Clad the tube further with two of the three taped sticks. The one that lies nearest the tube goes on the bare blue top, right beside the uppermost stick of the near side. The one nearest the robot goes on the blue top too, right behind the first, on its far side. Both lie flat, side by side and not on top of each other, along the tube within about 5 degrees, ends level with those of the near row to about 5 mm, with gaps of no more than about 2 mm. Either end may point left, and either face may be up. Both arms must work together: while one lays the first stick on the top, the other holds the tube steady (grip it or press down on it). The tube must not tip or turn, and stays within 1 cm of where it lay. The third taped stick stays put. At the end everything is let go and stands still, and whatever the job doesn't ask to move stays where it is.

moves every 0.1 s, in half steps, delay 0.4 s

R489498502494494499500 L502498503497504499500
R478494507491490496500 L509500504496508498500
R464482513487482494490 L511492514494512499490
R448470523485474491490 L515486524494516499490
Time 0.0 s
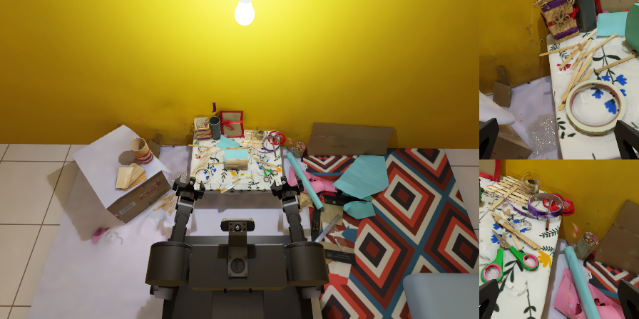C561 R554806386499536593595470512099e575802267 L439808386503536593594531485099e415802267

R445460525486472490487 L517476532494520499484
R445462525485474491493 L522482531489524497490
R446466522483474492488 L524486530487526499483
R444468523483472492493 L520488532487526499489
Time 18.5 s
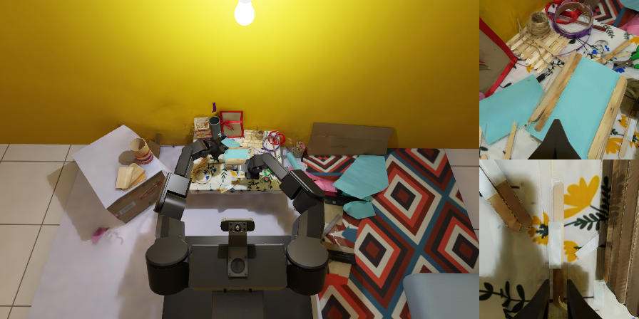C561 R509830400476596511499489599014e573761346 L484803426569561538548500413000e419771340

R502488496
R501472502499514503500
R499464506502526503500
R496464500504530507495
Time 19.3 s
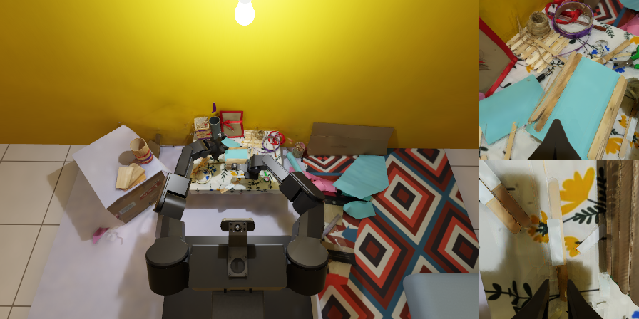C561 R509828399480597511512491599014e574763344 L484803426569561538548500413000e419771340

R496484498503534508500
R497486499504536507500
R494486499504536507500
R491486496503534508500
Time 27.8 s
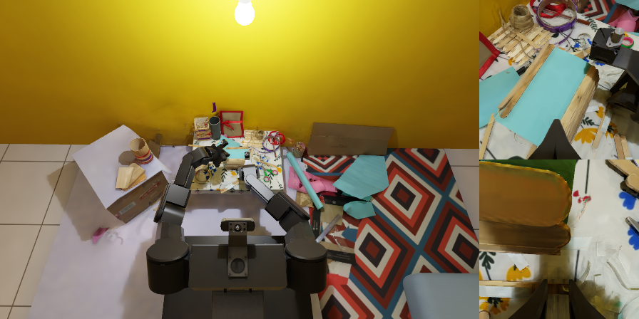C561 R511832402503595532599494508017e562783332 L486804415569562537548500412000e417780330

R493468511515524505500 L498540456
R496466517517528504500 L496554472
R486466516516530507500 L496568486
R488472515514530508500 L497578492493498504500
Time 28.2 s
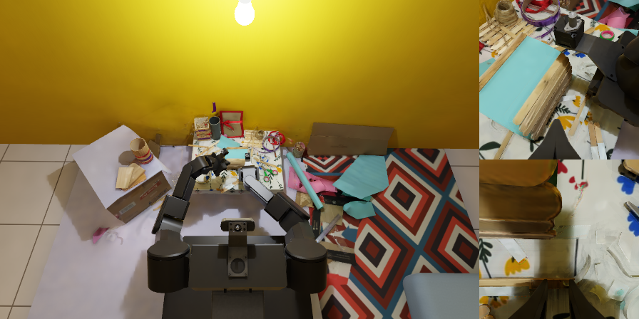C561 R511832400505595531600494502017e561783332 L487804403569562538548500412000e415787321

R492480510509518506500 L496564490492498505500
R497486507508516505500 L500558488492500503500
R501484509509520504500 L506552491
R494486509509520506500e483496506 L504558491493500504500
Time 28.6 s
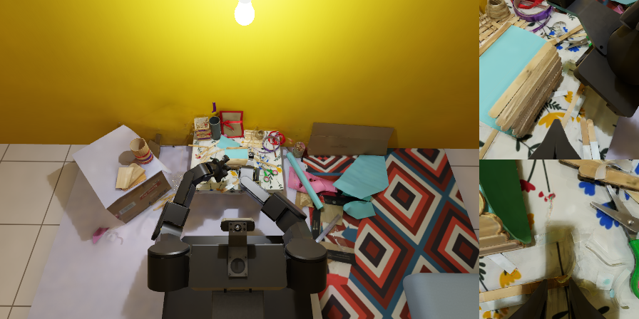C561 R513829401513592536598494480017e558783332 L487811400569560540548503413000e414790316

R489484509508510505500e491494508 L502544492495500503500
R495484510507508503500 L502536492
R495480515509510504500 L500536493
R490482514509510504500 L501538490494500502500
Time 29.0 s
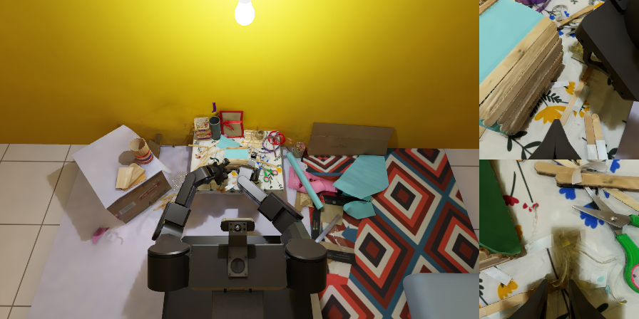C561 R515829402518591537594496466017e555784332 L488819400568561540549502413000e415790316

R490480514508508505500 L501532490
R491486513508504505500 L500526493
R494492513508502505500 L500524493
R491500508503502505500 L500524493
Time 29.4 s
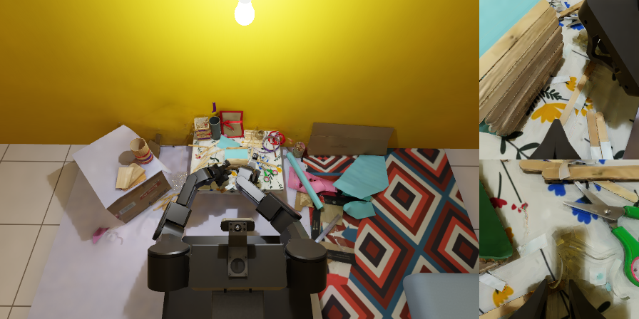C561 R515830401521590537591496459017e553784332 L488823400568562539549502413000e415790316

R488506500502502506500 L500522493
R489498502503502505500 L500520493
R490492504503502505500 L500516493
R490486506503500505500 L500516493
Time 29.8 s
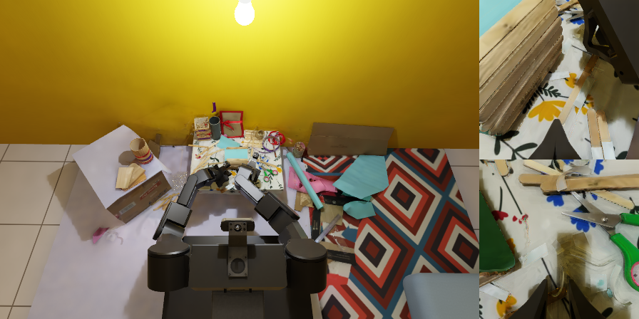C561 R516830403523589539590497456017e551784332 L488825400568562539549501413000e416790316

R488486507503500505500 L500514493
R488484507503500505500 L500514493
R488484507503500505500 L498512494
R491484508505500504500 L500510496
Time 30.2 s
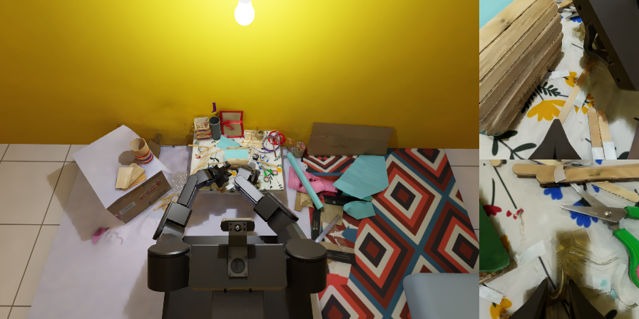C561 R516832402523589538589496455017e550785331 L488826400568562539549501413000e416790316

R493486507 L500508496
R493488504 L501504497
R493490504
R497494502
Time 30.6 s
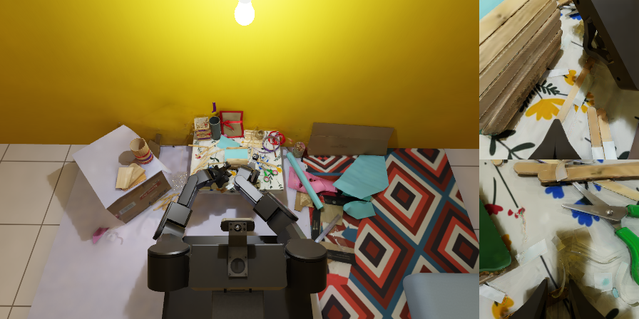C561 R515832403523590538589497455017e550785331 L488827399568563538549501413000e416790316

hold
hold
hold
hold
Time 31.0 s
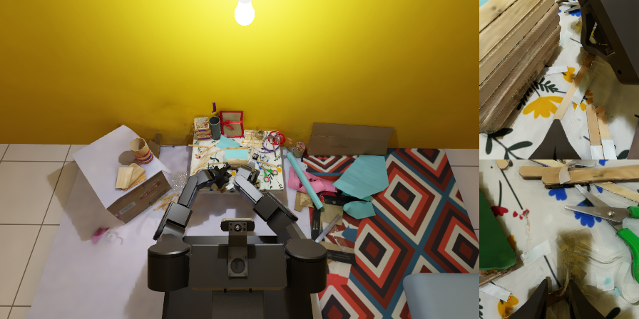C561 R515831403522589539589498455017e550785331 L488828399568563538549500413000e416790316

R500500500500500500506 L511496503499500506500
R500500500500500500506 L524494504495502510500
L531492509499502506500
L527490516
L507496522
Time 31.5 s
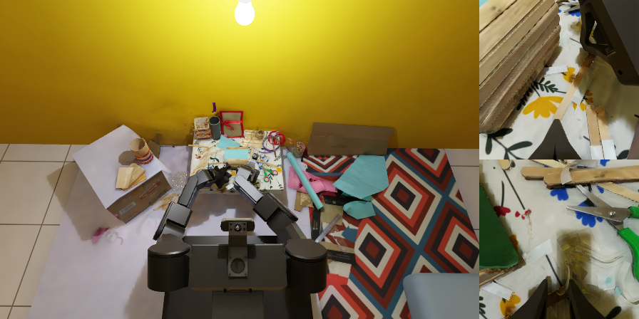C561 R514831403521589539589499455018e550785331 L488828399567564538549500413000e417791316

L498500520
L498500515
L498500515
L497502514
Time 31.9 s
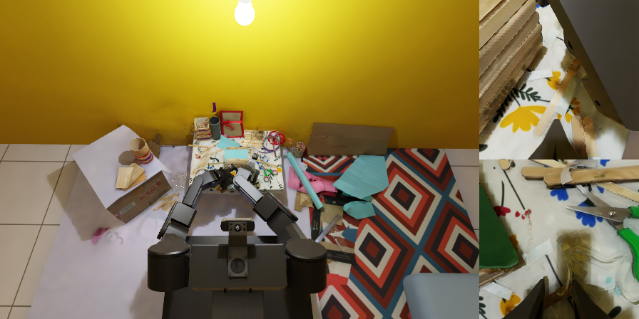C561 R514831403521589539589499455022e550785331 L493831397565567535548499412000e420791317

L496504512
L491504508
L484504505
L483504506
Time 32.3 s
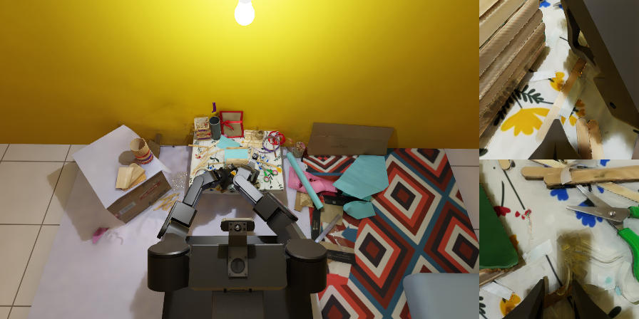C561 R514831403521589539589499455022e550785331 L493832398566566536548500412000e420791318

L478502507
L475502506
L474502504
L474502507
L476502508
L474502507
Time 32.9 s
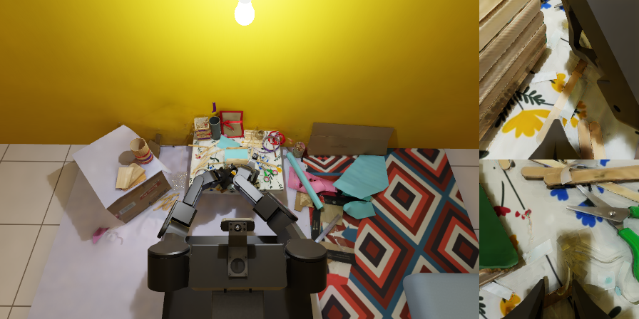C561 R514831403521589539589499455022e550785331 L493832399566566536548500412000e420791318

L476502508
L476502508
L478502507
L480502506
L483502506
L489502505
L489502505
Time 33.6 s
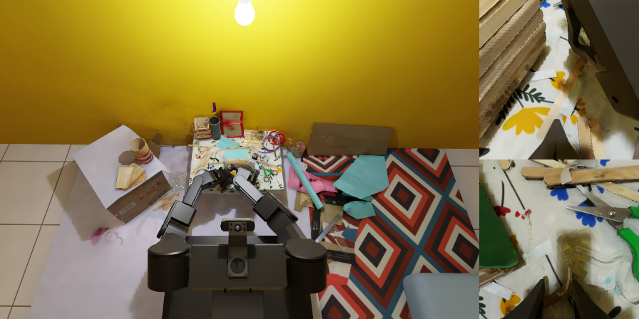C561 R514831403521589539589499455022e550785331 L493832398567566536547500412000e420791318

L490502504
L492504503
L495502503
L494504502
L494504502
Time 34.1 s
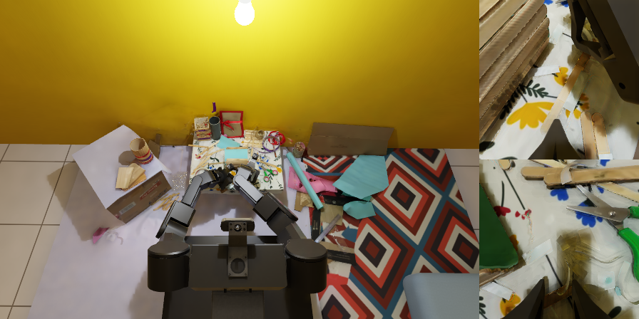C561 R514831403521589539589499455022e550785331 L491832398566566536547500412000e419790318

L497504502
L497504502
L497504502
L496504500
L497504502
L498504501
L496504500
R505494504498490501500 L496494500
R511488510498480501500 L497484502
R525482517503474501496 L510472505
R535484518502472499500 L529462508
R522486512502482499500 L534466505504502495500
R514490510503488498500 L544468506505504492500
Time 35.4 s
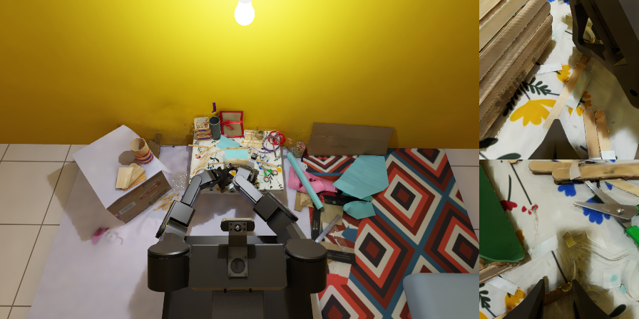C561 R513830403518590539591500459022e551785331 L490832399565567536548500412000e419790318

R506496510502488499500 L550472509506504491500
R505502508502492499500 L549480507506506491500
R514510508 L545486505505506492500
R512512504 L537488503504506495500
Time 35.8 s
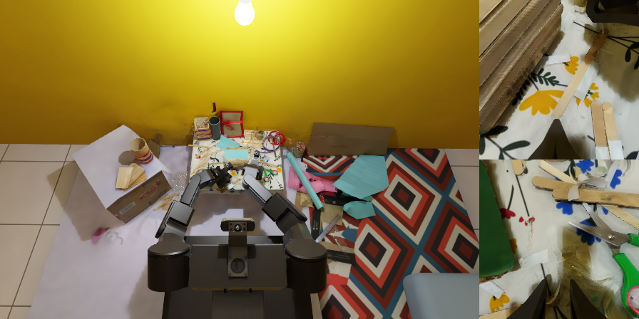C561 R517829405511591541596500473019e559784331 L488832399561570535550501413000e418790318

R512516500 L537492498504506495500
R513522499 L537498495502504496500
R513524499 L536502494502504496500
R514528496 L537508491501506497500
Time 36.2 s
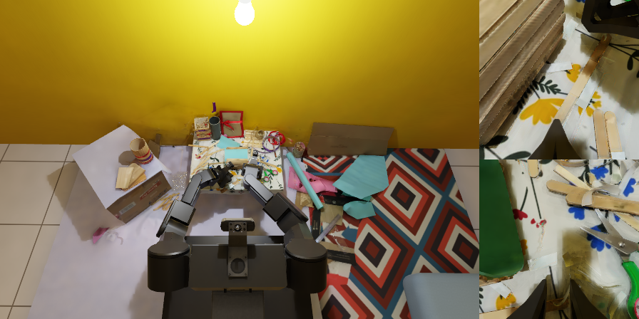C561 R516829406508590543598501479019e560784331 L490832401563569536550500413000e419790319

R510530494 L536512489498506497500
R508528490 L535512488498506497500
R505524490 L534510486
R506518491 L533510484
